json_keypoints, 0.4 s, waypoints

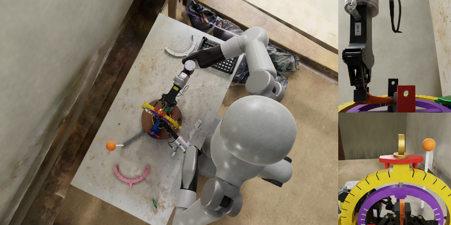R 358 -24 257, 13 99 2, 99 -13 0, 7. L 355 35 202, 92 -38 0, 1 1 -100, 18. Camera 256 127 1434, 6 -12 -99, -91 -42 0
{"right": {"points": [341.9, -143.1, 254.7, 344.1, -22.4, 257.0, 371.0, -25.9, 256.9]}, "left": {"points": [243.7, 81.3, 201.9, 354.7, 35.5, 183.1, 354.4, 35.0, 220.9]}}

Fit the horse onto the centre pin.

{"right": {"points": [341.4, -142.8, 252.2, 346.8, -22.5, 254.3, 366.7, -25.0, 254.3]}, "left": {"points": [243.8, 81.2, 201.8, 354.7, 35.3, 192.1, 354.5, 35.0, 212.1]}}
